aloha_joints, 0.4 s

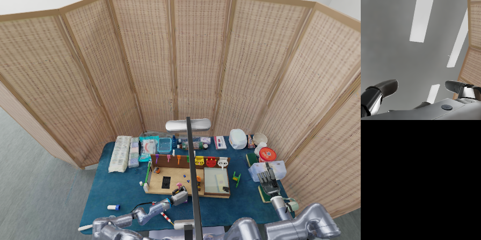R joints 7 -47 -3 -106 -87 86 150, 320 -452 397, 54 2 84, 82 -23 -52, 68, tips -16 86 133, -23 146 135, -28 81 85, -45 82 78, -63 85 73. L joints -22 -98 -28 -97 120 17 99, 352 32 91, 78 6 -63, -1 -99 -10, 12, tips -6 95 114, 14 113 143, 16 84 79, 34 90 74, 51 88 66. Camera -105 22 1252, 69 -2 -73, -5 -100 -2
[-0.391, -1.711, -0.493, -1.693, 2.088, 0.293, 1.726, 0.12, -0.006, 0.095, 0.114, 0.014, 0.113, 0.143, 0.016, 0.084, 0.079, 0.034, 0.090, 0.074, 0.051, 0.088, 0.066, 0.114, -0.812, -0.055, -1.856, -1.526, 1.494, 2.625, 0.65, -0.016, 0.086, 0.133, -0.023, 0.146, 0.135, -0.028, 0.081, 0.085, -0.045, 0.082, 0.078, -0.063, 0.085, 0.073]

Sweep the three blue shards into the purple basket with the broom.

[-0.371, -1.683, -0.589, -1.789, 2.045, 0.179, 1.756, 0.00, -0.006, 0.095, 0.114, 0.014, 0.113, 0.143, 0.016, 0.084, 0.079, 0.034, 0.090, 0.074, 0.051, 0.088, 0.066, 0.114, -0.812, -0.055, -1.856, -1.526, 1.494, 2.625, 0.69, -0.015, 0.086, 0.132, -0.023, 0.145, 0.135, -0.028, 0.082, 0.085, -0.045, 0.082, 0.078, -0.063, 0.085, 0.073]
